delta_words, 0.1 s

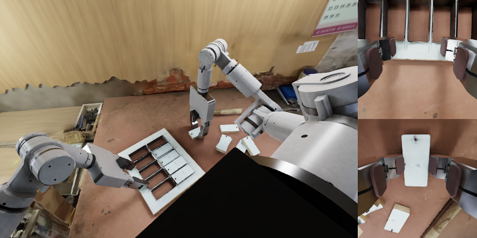R 108 758 608, 1 100 -1, -43 1 90, 55. L -184 735 338, 33 91 26, 61 1 -79, 102. Base. Head -41 47. Camera 774, 0 73 68, 100 0 0

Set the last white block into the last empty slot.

R down 1 tipaway 0 close 7 L right 0 tipaway 0 B500500500 E501500
